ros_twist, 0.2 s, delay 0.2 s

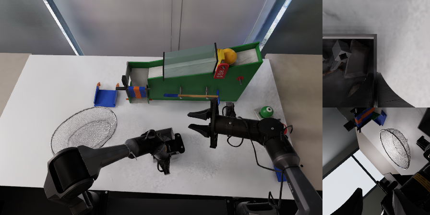R 259 -73 292, 26 89 -38, -67 -11 -73, 36. L 188 10 59, 3 -20 -98, -96 -28 3, 3. Camera 3 0 875, 46 5 -89, 6 -100 -2

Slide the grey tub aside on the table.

right_twist: {linear: {x: 0.000, y: 0.000, z: 0.000}, angular: {x: 0.00, y: 0.00, z: 0.00}}
right_gripper: {position: 0.036}
left_twist: {linear: {x: -0.056, y: -0.110, z: -0.001}, angular: {x: 0.00, y: 0.00, z: 0.23}}
left_gripper: {position: 0.000}
